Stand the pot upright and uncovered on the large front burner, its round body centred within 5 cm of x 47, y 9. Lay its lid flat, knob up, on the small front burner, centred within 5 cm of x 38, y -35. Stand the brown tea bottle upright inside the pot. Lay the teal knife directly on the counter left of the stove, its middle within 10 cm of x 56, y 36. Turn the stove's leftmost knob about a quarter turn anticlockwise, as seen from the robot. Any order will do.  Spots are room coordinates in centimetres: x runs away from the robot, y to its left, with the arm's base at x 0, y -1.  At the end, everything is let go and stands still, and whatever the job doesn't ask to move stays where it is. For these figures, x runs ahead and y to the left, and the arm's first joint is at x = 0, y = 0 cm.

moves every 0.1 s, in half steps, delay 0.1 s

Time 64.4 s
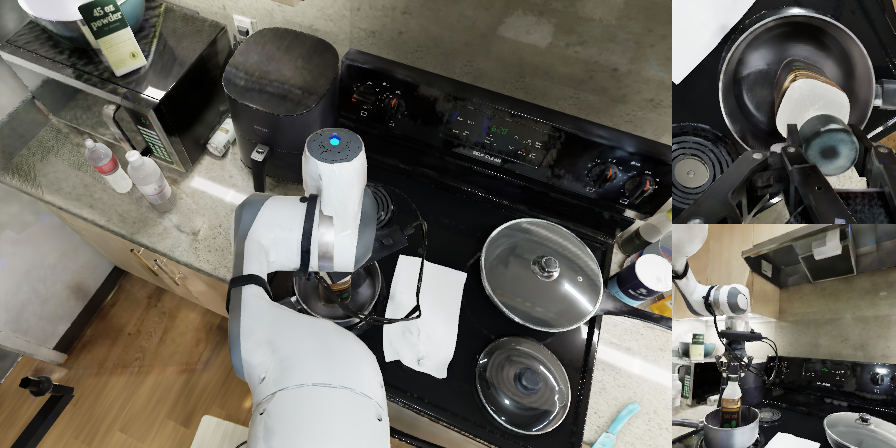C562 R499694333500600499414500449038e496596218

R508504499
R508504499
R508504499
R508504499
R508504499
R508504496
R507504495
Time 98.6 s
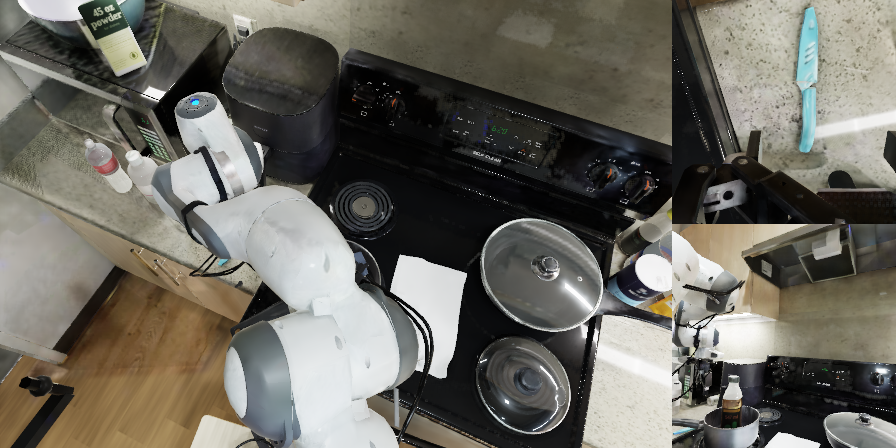C562 R442721375500600499420501559088e498621274

hold
hold
hold
hold
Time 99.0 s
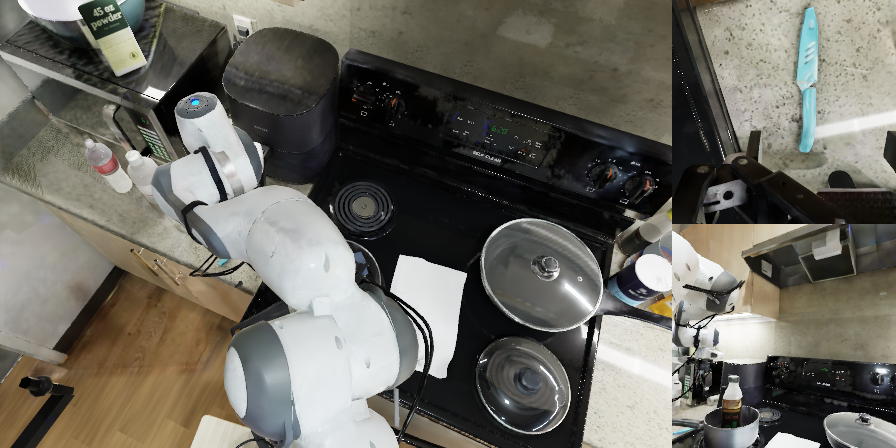C562 R442721375500600499420501559088e498621274

done
